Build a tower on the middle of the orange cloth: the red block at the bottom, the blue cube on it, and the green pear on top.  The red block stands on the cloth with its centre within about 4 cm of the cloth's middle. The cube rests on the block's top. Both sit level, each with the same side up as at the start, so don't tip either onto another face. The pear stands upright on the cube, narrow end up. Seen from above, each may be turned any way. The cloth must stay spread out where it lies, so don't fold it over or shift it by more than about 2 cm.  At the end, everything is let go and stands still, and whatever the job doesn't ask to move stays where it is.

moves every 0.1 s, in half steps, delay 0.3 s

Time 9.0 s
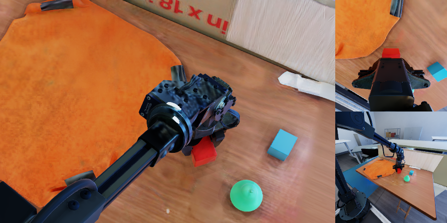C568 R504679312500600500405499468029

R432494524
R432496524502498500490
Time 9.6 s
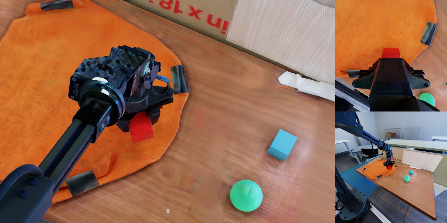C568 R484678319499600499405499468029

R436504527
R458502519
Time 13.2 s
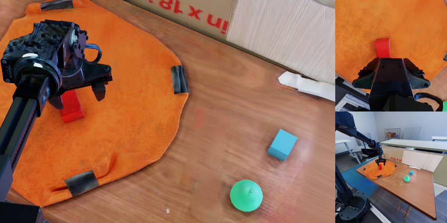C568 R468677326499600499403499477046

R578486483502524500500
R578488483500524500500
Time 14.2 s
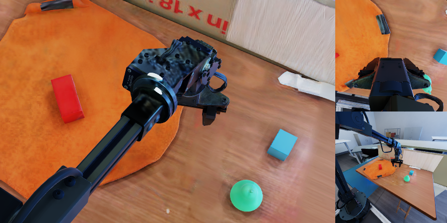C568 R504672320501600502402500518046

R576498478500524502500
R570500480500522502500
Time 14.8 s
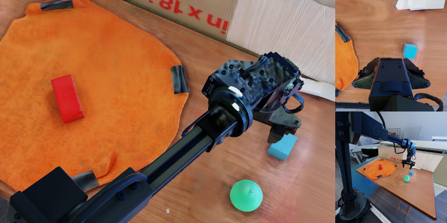C568 R525672315501600501408501538046

R531506489500512502500
R521506492500508502500
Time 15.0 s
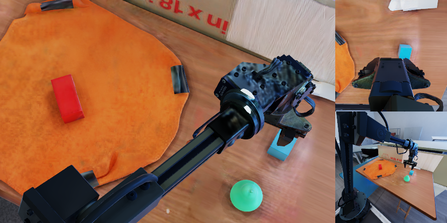C568 R528673315501600502409500541046

R517508493500508500500
R515508493500508500500
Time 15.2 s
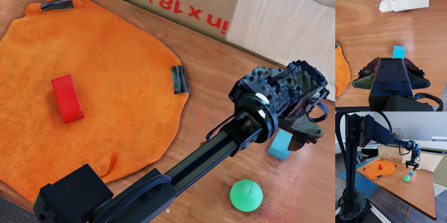C568 R531674314501600501411500545046

R517508493500506500500
R515504493
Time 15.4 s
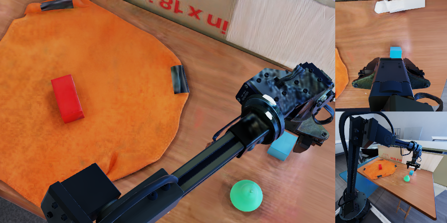C568 R533675313501600501412500547046

R511506493500506500500
R508510495500508500500
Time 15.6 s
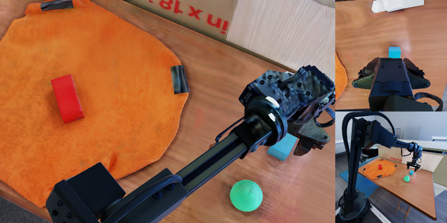C568 R533676313500600500413500549046

R508508497502506500500
R508502495
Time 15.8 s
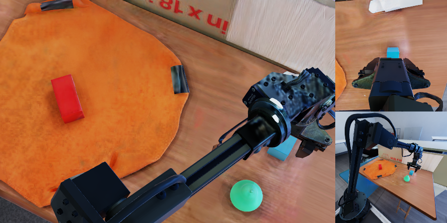C568 R534677313500600500413500549046

R506498495
R506498497
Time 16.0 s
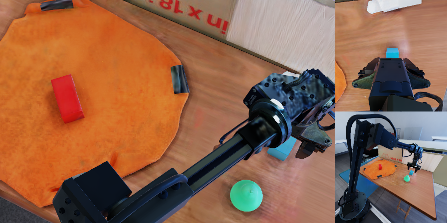C568 R534678313500600500414500551046

R504498498
R504498498
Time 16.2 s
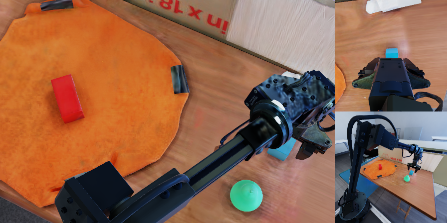C568 R535678313500600500414500551046

R504498498
R504498498
hold
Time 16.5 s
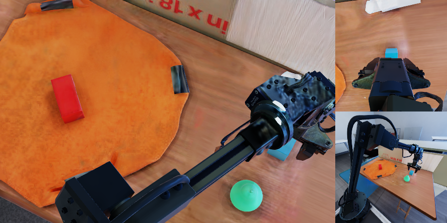C568 R535678313499600500414499552046

hold
hold
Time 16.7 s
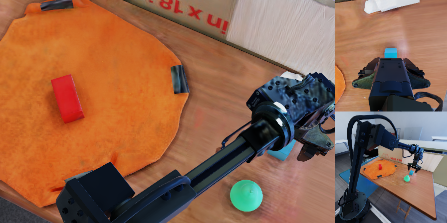C568 R535678312499600501415499552046

hold
R496512506500498498500
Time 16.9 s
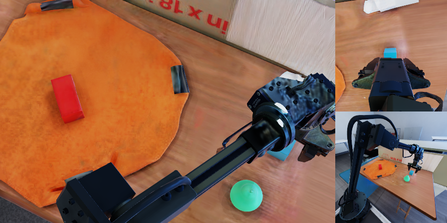C568 R535678312499600501415499552046

R491522507498496500500
R489524507498494500500
R490524501498494502500
R492520501
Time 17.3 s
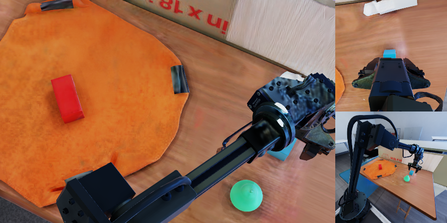C568 R536678313501600502415500552046

R492520501
R492522501
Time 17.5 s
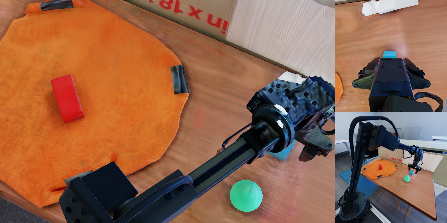C568 R536680313501600502415500552046

R492520501
R492520501
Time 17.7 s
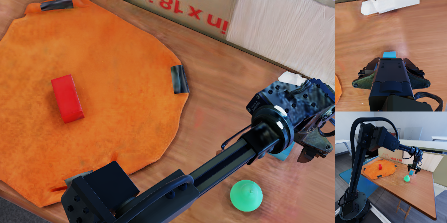C568 R536682313501600502415500552046

R494514501
R492510503496496500466
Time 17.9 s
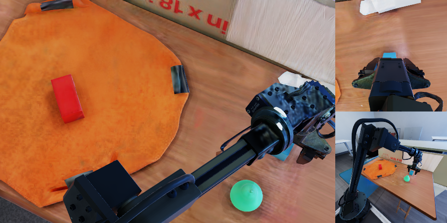C568 R536683313501600502415500552046

R492504503498496500466
R492504503498496502478
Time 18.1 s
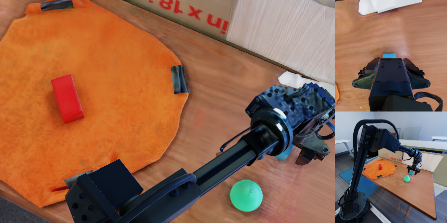C568 R536685313501600502415500552046

R492504501498496502487
R494504501498496500487
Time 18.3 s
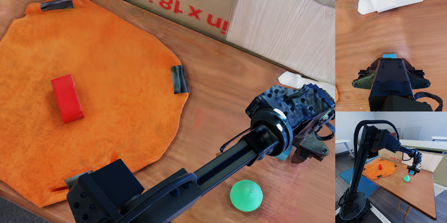C568 R536685313501600502415500552030

R494502503498498500487
R494502503
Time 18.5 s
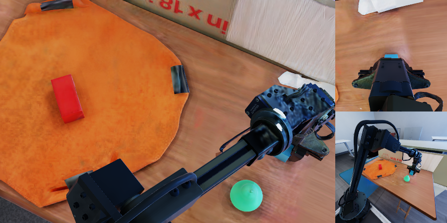C568 R536685313501600502415500552026

R496502502
R496502500
hold
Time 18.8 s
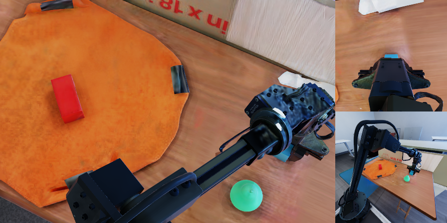C568 R536685313501600502414500552026

hold
hold
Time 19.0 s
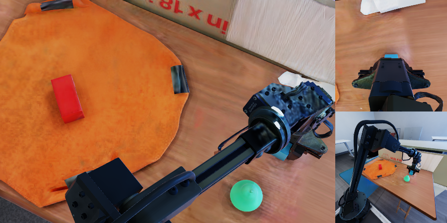C568 R535685313501600502414500551026

hold
R498482498
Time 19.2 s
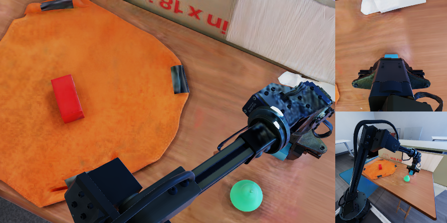C568 R535685313501600502414500551026

R496466500500498502490
R480452504500494500490
R465446509500494500490
R451446514502492498490
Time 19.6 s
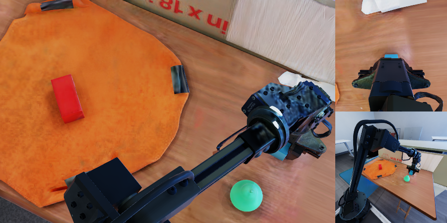C568 R534685313500600501414500551026

R441460515502492498490
R437472515502492498490
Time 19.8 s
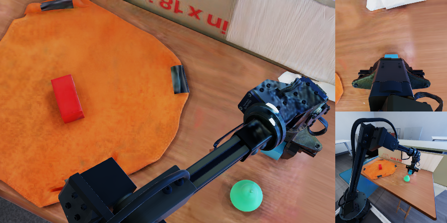C568 R532682313499600500413499549026

R438474517502492496490
R436476517502492498490
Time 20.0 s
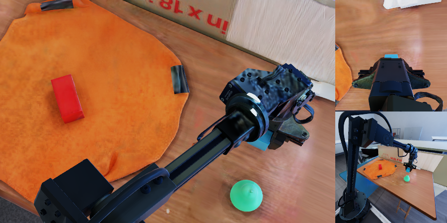C568 R526678315499600500411499545026

R438478517502492496490
R438480517504494496490
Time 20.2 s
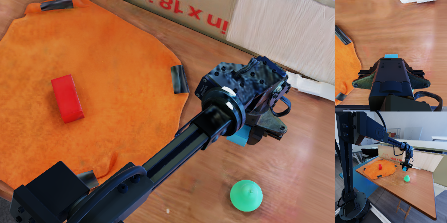C568 R519677316498600499410499543026

R436482517504492498490
R436482519504492498490
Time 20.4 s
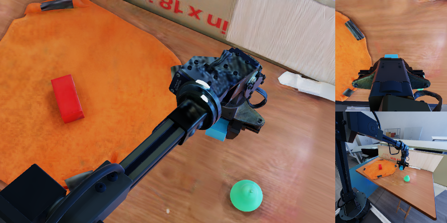C568 R512676317498600498408499540026

R438482519504494498490
R436482519504492498490
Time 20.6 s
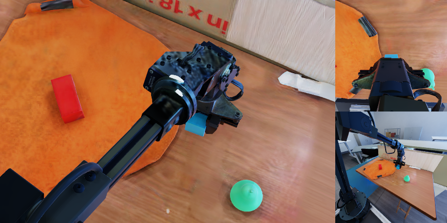C568 R505675319498600498407499537026

R436480519504492498490
R434480519504492498490
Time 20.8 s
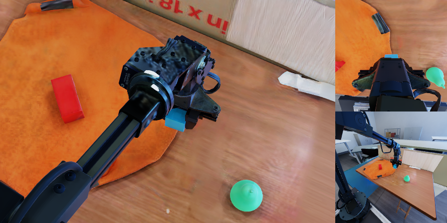C568 R498674320498600497406499535026

R434482521504492498490
R434484519504492498490
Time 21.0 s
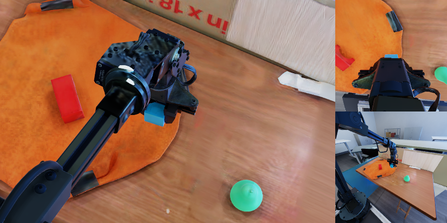C568 R491673322498600497405499532026

R434484519502492498490
R436486519502492500490
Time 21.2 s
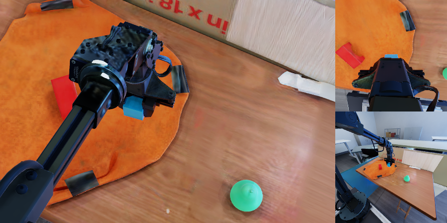C568 R484672323498600498404499529026

R440490517504494500490
R463492511
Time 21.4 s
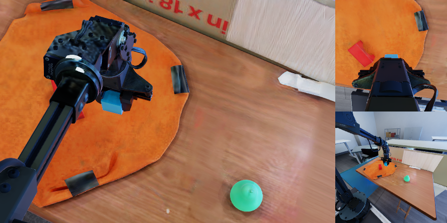C568 R477672325499600498404499526026

R469500509502496500490
R471504510
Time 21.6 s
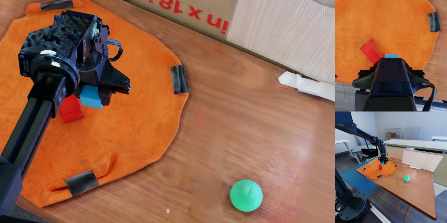C568 R471672327499600498403499523026

R469506509502498500490
R479504510
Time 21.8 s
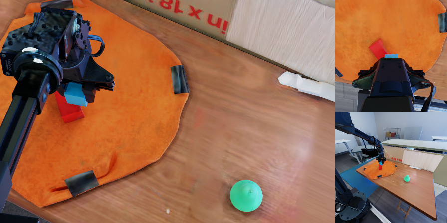C568 R467672327499600498402499522026

R491508507502500500490
R498512506
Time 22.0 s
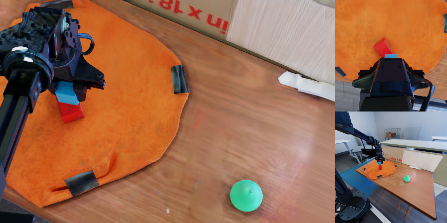C568 R463672328499600499402499520026

R500514504
R500512504502500500490
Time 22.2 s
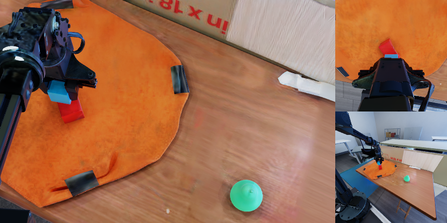C568 R461672328499600499402499519026

R499504506
R501506506
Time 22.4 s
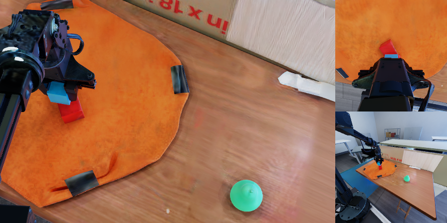C568 R461674328499600499402499519026

R501508506
R504506504
